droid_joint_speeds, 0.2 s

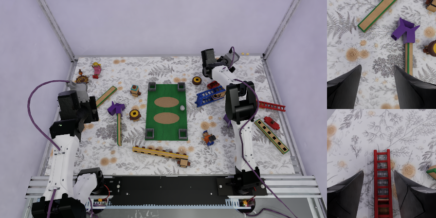R joints 12 140 113 -28 55 54, 576 -308 59, 49 -74 -46, -85 -53 -6, 48. L joints 8 53 48 -36 2 1, 269 339 172, 76 9 -64, 11 -99 -1, 53. Camera -169 11 944, 51 1 -86, 1 -100 -1

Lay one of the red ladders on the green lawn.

[-0.01, 0.05, 0.06, 0.00, 0.01, 0.00, 0.46, 0.00, 0.00, 0.00, 0.00, 0.00, 0.00, 0.41]
